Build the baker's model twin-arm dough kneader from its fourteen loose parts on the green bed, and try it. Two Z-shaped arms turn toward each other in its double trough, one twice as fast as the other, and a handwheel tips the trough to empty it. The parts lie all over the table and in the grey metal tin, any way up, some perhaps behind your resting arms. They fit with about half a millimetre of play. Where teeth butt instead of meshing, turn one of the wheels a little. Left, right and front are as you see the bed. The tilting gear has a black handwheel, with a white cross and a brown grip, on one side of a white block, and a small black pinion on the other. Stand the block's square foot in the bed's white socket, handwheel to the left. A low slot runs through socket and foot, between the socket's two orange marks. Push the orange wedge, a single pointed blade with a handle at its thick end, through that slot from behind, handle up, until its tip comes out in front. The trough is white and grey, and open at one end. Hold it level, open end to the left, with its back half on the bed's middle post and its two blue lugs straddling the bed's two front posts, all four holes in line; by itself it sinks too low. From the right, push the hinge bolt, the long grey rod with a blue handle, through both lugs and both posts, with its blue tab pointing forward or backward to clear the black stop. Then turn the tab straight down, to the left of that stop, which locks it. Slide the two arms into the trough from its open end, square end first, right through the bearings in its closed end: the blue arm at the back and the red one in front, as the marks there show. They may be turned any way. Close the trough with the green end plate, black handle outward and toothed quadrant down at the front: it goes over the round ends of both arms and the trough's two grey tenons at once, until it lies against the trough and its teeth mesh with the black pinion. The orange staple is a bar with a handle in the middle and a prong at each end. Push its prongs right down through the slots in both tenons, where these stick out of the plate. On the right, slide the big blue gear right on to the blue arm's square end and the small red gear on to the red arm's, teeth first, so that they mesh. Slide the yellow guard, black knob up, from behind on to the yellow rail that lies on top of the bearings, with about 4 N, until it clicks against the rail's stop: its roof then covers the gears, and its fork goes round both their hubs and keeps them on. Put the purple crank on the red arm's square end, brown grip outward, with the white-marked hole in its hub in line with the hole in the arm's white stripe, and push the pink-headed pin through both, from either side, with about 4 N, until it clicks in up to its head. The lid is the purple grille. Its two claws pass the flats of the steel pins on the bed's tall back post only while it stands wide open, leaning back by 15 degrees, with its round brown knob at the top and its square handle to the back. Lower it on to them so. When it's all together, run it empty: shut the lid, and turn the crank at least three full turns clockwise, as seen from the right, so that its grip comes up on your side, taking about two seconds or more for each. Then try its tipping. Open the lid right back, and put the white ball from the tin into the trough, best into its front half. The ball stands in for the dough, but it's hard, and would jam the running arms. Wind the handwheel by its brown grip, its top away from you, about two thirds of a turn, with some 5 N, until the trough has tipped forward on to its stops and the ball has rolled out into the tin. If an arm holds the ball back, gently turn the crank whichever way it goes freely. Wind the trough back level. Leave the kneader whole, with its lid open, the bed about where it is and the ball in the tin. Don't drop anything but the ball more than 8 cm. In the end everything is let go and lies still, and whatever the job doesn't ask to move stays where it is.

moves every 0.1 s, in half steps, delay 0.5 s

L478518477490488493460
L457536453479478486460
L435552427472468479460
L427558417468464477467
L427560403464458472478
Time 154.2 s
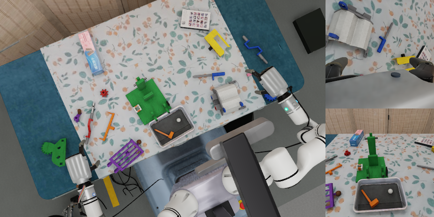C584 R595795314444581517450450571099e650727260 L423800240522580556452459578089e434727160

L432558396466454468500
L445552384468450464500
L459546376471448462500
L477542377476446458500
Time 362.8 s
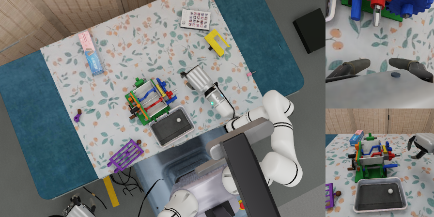C584 R530822326461591512440464572030e606753284 L417807192491580560421458544049e444742145

R553532580507510452500
R541528564504508462500
R521516534503504480500
R502508509
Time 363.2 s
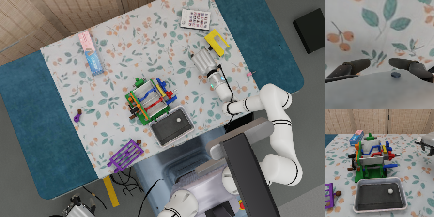C584 R548830350509597523437487577030e599746288 L417807192491580560421458544049e444742145

R495504496
hold
hold
hold
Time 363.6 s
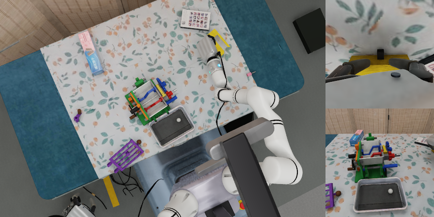C584 R557835364536590526441500581030e590747288 L417807192491580560421458544049e444742145

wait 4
R505512504
R510522507
R515526506500498500500
R510516503
R510514503
R508514504
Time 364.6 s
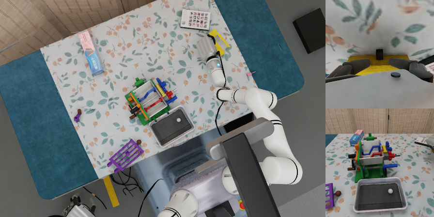C584 R556836363535590526440500580030e589749287 L417807192491580560421458544049e444742145

R511516504
R508514504
R509514506
R508514504
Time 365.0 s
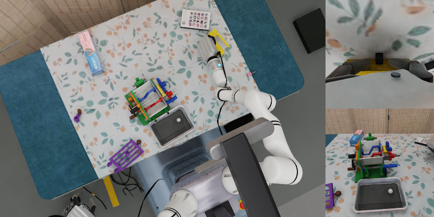C584 R558840364535590526439500580030e589752286 L417807192491580560421458544049e444742145

R507508502
R504504499
R504500502499500498471
R504500502499500498471
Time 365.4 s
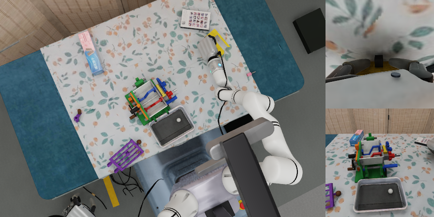C584 R559842365535590526439500580030e589754284 L417807192491580560421458544049e444742145

R504500502500502500491
R504500502500502500491
R503500500500500500491
hold
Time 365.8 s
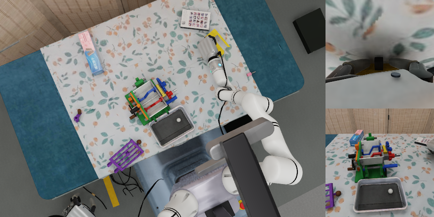C584 R559843365535590526439501579013e589756284 L417807192491580560421458544049e444742145

hold
hold
hold
R501482502
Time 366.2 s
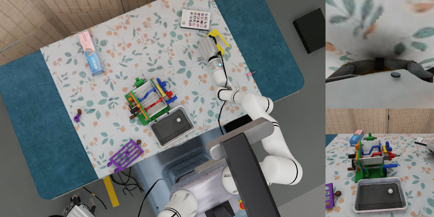C584 R559843365535590526440501580013e589756284 L417807192491580560421458544049e444742145

R500464500
R498450504
R496450505
R466438498498498514491
R437422493496496528491
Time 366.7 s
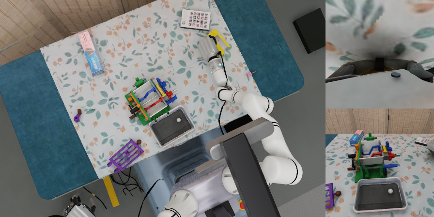C584 R560843365536590525439502579013e590754285 L417807192491580560421458544049e444742145

R405434487493492540491
R390458480488490547491
R378474464482486549491
R377474460480486553491
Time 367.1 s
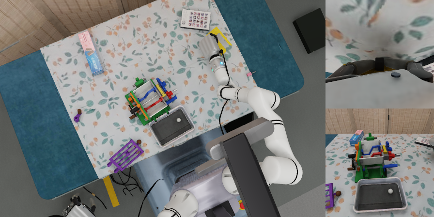C584 R558834364533591524439501579013e592746288 L417807192491580560421458544049e444742145

R378468454475486554491
R381468449473486553491
R385462441470486553491
R390460438466486551491
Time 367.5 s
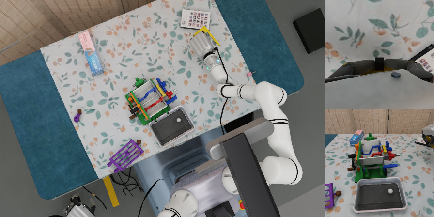C584 R533823359494599515436485576013e595741290 L417807192491580560421458544049e444742145

R403454438462488549491
R411452439459488546491
R430454447460490540491
R443460455462492533491
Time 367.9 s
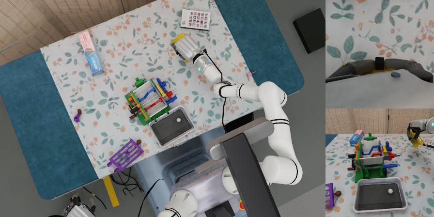C584 R509815348455589491438476575013e597744289 L417807192491580560421458544049e444742145

R458464467462496529491
R464468472462498526491
R471476482462500523491
R475480486463502521491
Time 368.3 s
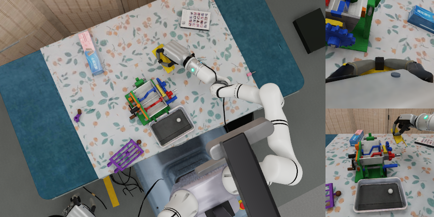C584 R494806337433566466440478577013e597748287 L417807192491580560421458544049e444742145

R485524494472502513491
R490560497476502511491
R497554492491498502491
R494518489
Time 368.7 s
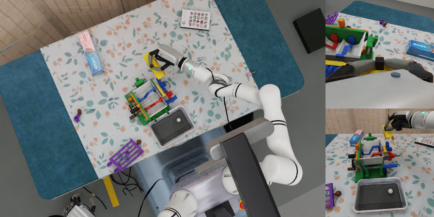C584 R486799332421537450444490582013e595750286 L417807192491580560421458544049e444742145

R493494498
R497496500
hold
hold
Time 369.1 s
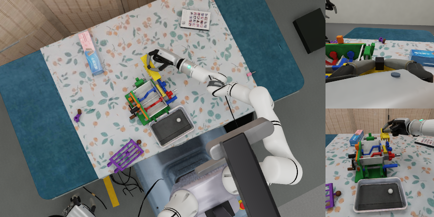C584 R485806331418521447446501584013e589752286 L417807192491580560421458544049e444742145

hold
hold
R509498486
R518498471
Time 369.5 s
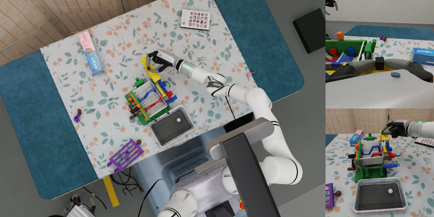C584 R484805331418521447445500584013e590753285 L417807192491580560421458544049e444742145

R526498468495502504491
R528496471496504505491
R518496484
R508496497
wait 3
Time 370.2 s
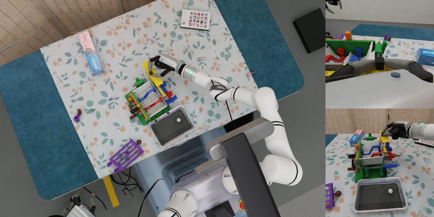C584 R488805324419523446444498583013e596754285 L417807192491580560421458544049e444742145

R507502500
R512504499
R510502497
R507502492
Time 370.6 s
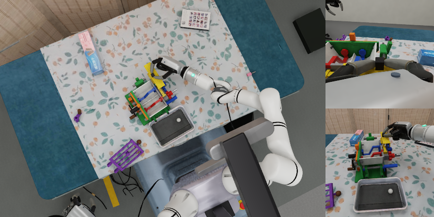C584 R489805324418521447445498584013e599756284 L417807192491580560421458544049e444742145

R504500492
R505500494
R505500494
R506502491
R504502489
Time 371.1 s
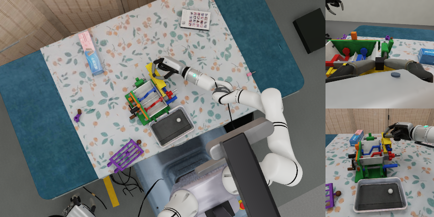C584 R491805323418521447445498584013e601756283 L417807192491580560421458544049e444742145

R500500500
R500500500500500500491
hold
hold
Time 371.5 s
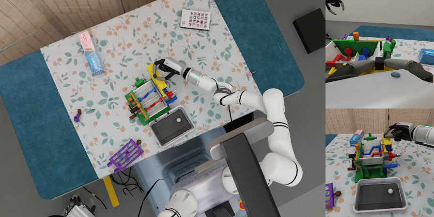C584 R492804322417521447446498584013e602756283 L417807192491580560421458544049e444742145

hold
hold
R500502493497500500491
R501504492496500498491
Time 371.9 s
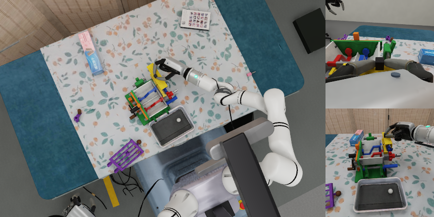C584 R492804322417521448446497584013e603756283 L417807192491580560421458544049e444742145

R502506489495498496491
R502508486494496495491
R500500500500500500491
R500500500500500500491
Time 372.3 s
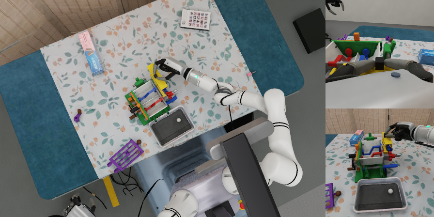C584 R492804322417521448446498584013e603756283 L417807192491580560421458544049e444742145

hold
hold
hold
hold
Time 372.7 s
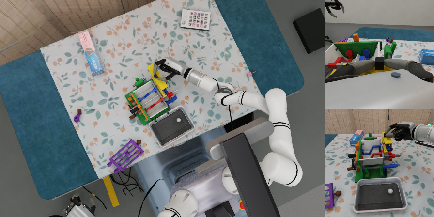C584 R492803322417520448447500584013e604756283 L417807192491580560421458544049e444742145

R494504505
R488508511499500498491
R492508509
R497502502
hold
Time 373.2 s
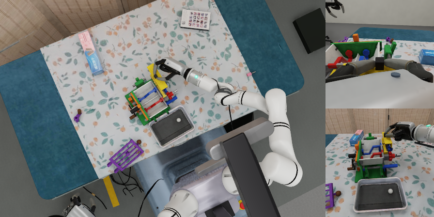C584 R492804322417519448447500585013e603756283 L417807192491580560421458544049e444742145

hold
R500498503
R498498504
R501498502
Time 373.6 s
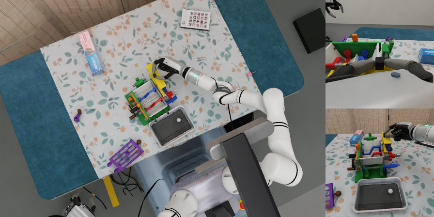C584 R491805323417520447446501584013e602756283 L417807192491580560421458544049e444742145

R502498496
R505498494
R506498495
R508500497
R505498496
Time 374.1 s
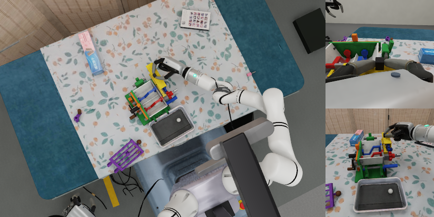C584 R491805323417520447446501584013e602756283 L417807192491580560421458544049e444742145

R505498496
R506498495
R509498496
R508498494
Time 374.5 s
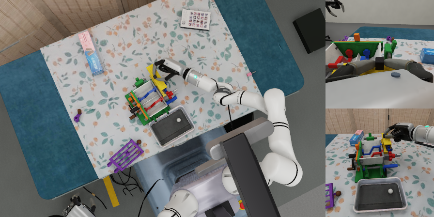C584 R492805321417520447446501584013e603756283 L417807192491580560421458544049e444742145

R508498494
R510498493
R510500493
R510500493
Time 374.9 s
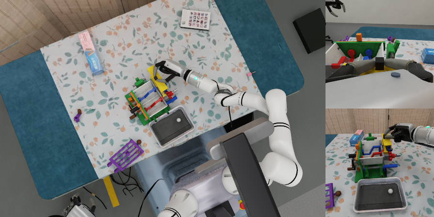C584 R493805320418520447446501584013e605757282 L417807192491580560421458544049e444742145

R510500493
R510500493
R510500493
R510500493
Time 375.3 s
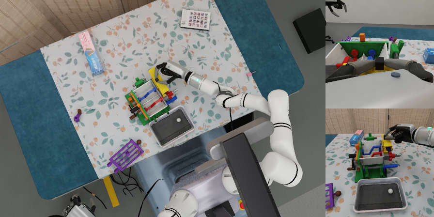C584 R494805317417520447446501584013e607757282 L417807192491580560421458544049e444742145

R506500498
hold
hold
hold
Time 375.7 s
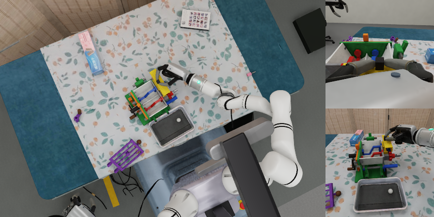C584 R495805316417520447446501584013e608757281 L417807192491580560421458544049e444742145

R506500498
R508502494
R508502491
R508502491
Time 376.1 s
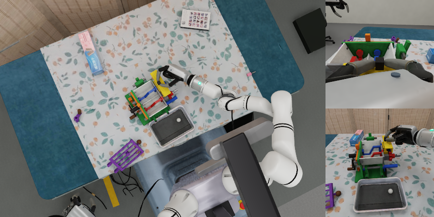C584 R496805315417520447446501584013e610757281 L417807192491580560421458544049e444742145

R508504491498498501491
R508504491
R508506491
R508506491
R508506491
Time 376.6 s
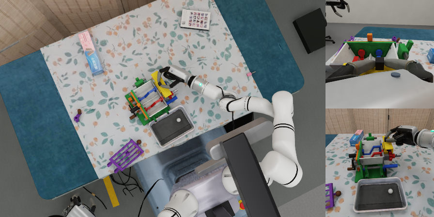C584 R497805313417520447446500584013e611757280 L417807192491580560421458544049e444742145

R508508491
R507508490
R509510488
R509512488
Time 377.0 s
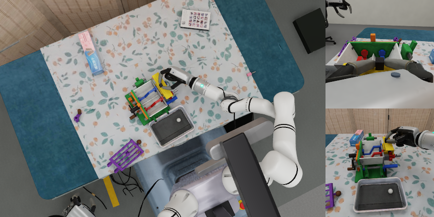C584 R498805312417518447446500584013e612758280 L417807192491580560421458544049e444742145

R509512488
R508512491
R505514494
R505514494
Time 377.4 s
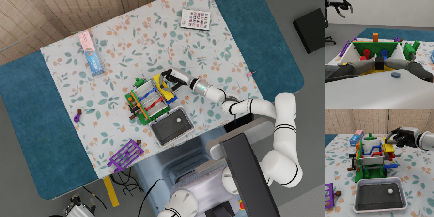C584 R499805310417518447446500584013e614758279 L417807192491580560421458544049e444742145

R504514492
R502514493
R504514495
R504514495
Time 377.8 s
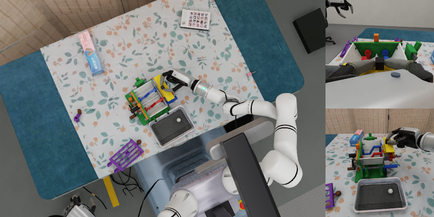C584 R500805310417518447446499584013e614758278 L417807192491580560421458544049e444742145

R504514495
R500506500
R498498507499502496491
R498498507
